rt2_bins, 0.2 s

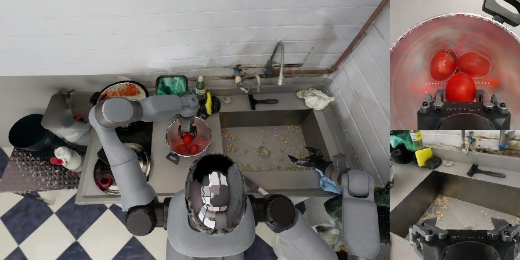R 299 -450 168, 73 34 -60, 40 -92 -4, 102. L 429 78 79, -6 2 -100, 9 100 1, 54. Camera -119 42 1150, 49 0 -87, -3 -100 -1

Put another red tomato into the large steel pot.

0 128 128 128 128 128 128 0 135 136 163 128 121 151 133
